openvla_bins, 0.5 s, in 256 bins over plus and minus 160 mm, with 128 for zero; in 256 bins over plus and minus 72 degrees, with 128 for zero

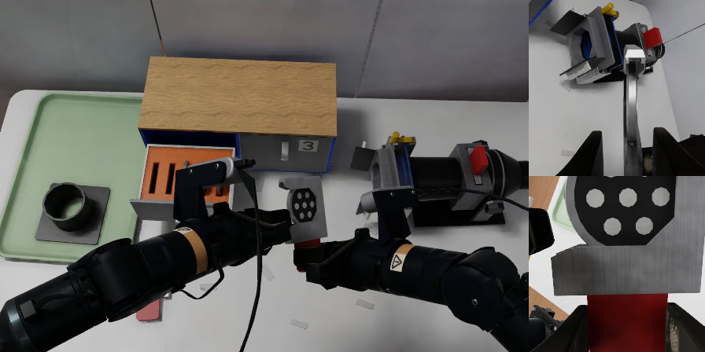R 63 101 685, -69 -2 72, 72 -4 69, 40. L 11 54 659, 68 -20 70, 69 -12 -71, 26. Camera 956, 0 -45 -90

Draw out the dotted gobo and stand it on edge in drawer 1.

128 128 128 128 128 128 0 145 121 144 128 128 128 69
